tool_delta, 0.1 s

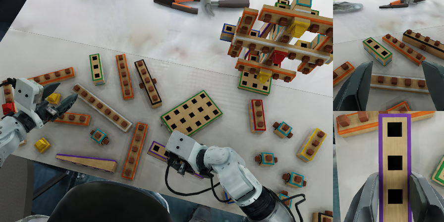R 16 639 132, -63 75 20, 41 9 91, 31. L -252 544 278, 51 32 80, 85 -1 -53, 55. Camera 687, 0 92 38, 100 0 0

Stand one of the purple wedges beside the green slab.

R493506503494496497469 L501499500501501500501
